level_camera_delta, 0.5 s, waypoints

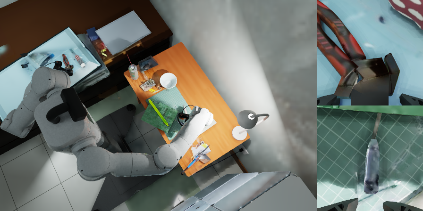R 166 1355 307, -20 98 8, 39 0 92, 21. L -601 1377 675, 10 79 60, 99 0 -16, 46. Camera 1393, 0 95 30, 100 0 0

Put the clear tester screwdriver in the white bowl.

R500500500500500500499 L495445485500500501501
